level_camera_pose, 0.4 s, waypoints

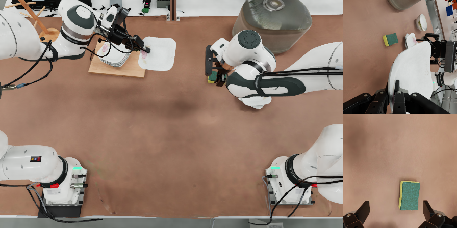R 207 849 535, -9 96 26, 5 -25 97, 89. L -117 740 585, 82 56 -14, 48 -80 -35, 10. Camera 1032, -1 93 36, 100 1 0
R552712384491596526505475597089 L471685396582556486548420465010

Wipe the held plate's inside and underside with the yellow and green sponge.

R566729401500600502513498599089 L471684396582556486548420465000
